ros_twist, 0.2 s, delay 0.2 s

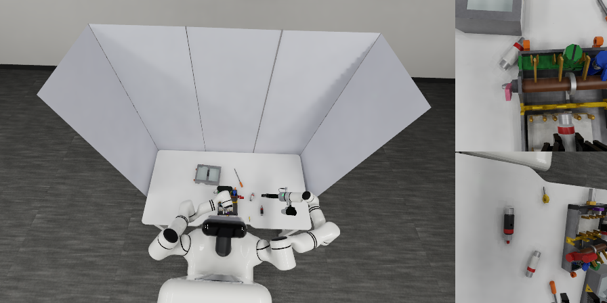R 353 -249 185, 24 60 -76, -14 80 58, 28. L 302 5 75, 17 1 -98, 5 -100 -1, 19. Camera -82 -11 1504, 50 2 -87, 6 -100 1

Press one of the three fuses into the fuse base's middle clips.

right_twist: {linear: {x: 0.000, y: 0.000, z: 0.000}, angular: {x: 0.00, y: 0.00, z: 0.00}}
right_gripper: {position: 0.027}
left_twist: {linear: {x: 0.005, y: 0.005, z: 0.004}, angular: {x: 0.00, y: 0.00, z: 0.00}}
left_gripper: {position: 0.008}
